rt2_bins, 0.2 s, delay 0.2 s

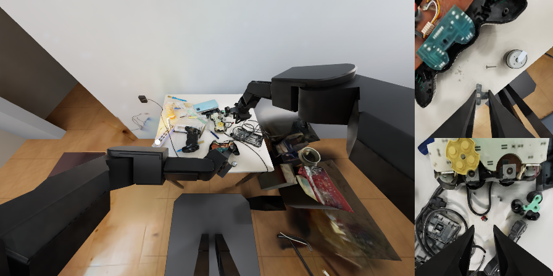R 664 -140 31, 1 21 -98, 98 19 5, 35. L 381 -28 13, 11 -13 -98, -69 -72 2, 21. Base. Camera 219 26 582, 50 1 -87, 1 -100 -1

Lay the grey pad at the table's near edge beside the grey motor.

0 128 127 126 128 128 128 168 125 129 127 127 131 128 212 128 128 128
